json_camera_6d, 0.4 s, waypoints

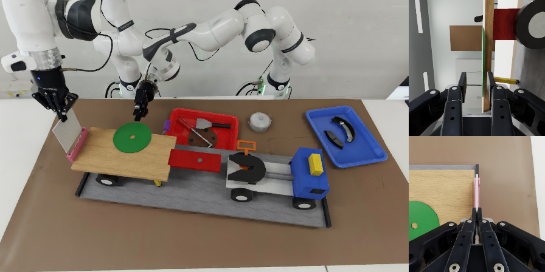R -442 -58 735, -7 80 60, -99 -11 3, 3. L -265 -80 929, -11 78 -61, -4 61 79, 30. Camera 907, 3 -58 -81
{"right": {"position": [-0.442, -0.058, 0.735], "rotation": [-0.092, 0.590, -0.802, -0.993, -0.111, 0.033], "gripper": 0.003}, "left": {"position": [-0.265, -0.080, 0.929], "rotation": [-0.993, -0.113, 0.040, -0.038, 0.610, 0.791], "gripper": 0.030}}

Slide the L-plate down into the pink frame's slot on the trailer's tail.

{"right": {"position": [-0.443, -0.058, 0.735], "rotation": [-0.093, 0.590, -0.802, -0.993, -0.111, 0.033], "gripper": 0.000}, "left": {"position": [-0.257, -0.078, 0.940], "rotation": [-0.994, -0.104, 0.040, -0.028, 0.579, 0.815], "gripper": 0.030}}
